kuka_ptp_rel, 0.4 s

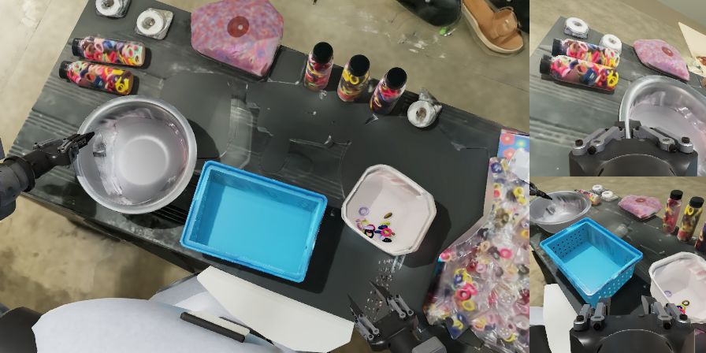R joints -109 68 44 116 -6 -9 -54, 229 -190 204, 47 57 -67, 77 -64 -1, 46. L joints 91 -33 -12 -79 -79 -5 16, 345 429 106, 74 -26 -63, 6 -90 43, 6. Camera 145 -35 1260, 21 8 -98, 35 -94 0

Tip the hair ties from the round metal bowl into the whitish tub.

R: GRIP(45.6)
L: PTP_REL {A1 -3.98, A2 -3.75, A3 2.44, A4 5.46, A5 1.81, A6 0.37, A7 1.16}
L: GRIP(0.0)
